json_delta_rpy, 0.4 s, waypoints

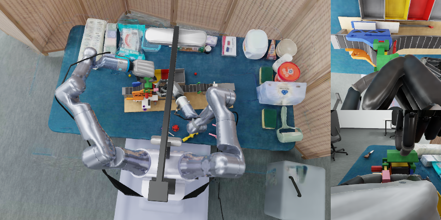R 375 76 168, -10 96 -26, 99 11 0, 14, tips -10 102 112, -23 123 133, -28 81 85, -45 82 78, -63 85 73. L 403 123 202, -29 -10 -95, 17 -98 5, 13, tips -6 95 115, 14 113 144, 16 84 79, 34 89 74, 51 87 66. Camera -70 -10 1304, 29 3 -96, 9 -100 0

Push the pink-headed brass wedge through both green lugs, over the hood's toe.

{"right": {"position": {"x": -0.3, "y": 4.3, "z": -1.0}, "rotation": {"roll": 0.1, "pitch": 0.0, "yaw": 0.1}, "grip": 0.00, "thumb": {"thumb_x": -0.1, "thumb_y": -0.2, "thumb_z": 0.6}, "index": {"index_x": 0.0, "index_y": -0.2, "index_z": -0.1}}, "left": {"position": {"x": -1.7, "y": 0.9, "z": -3.0}, "rotation": {"roll": 0.5, "pitch": 0.3, "yaw": -0.1}, "grip": 0.11, "thumb": {"thumb_x": 0.1, "thumb_y": -0.1, "thumb_z": 0.4}, "index": {"index_x": 0.0, "index_y": 0.5, "index_z": 0.2}, "middle": {"middle_x": 0.0, "middle_y": 0.0, "middle_z": -0.1}}}
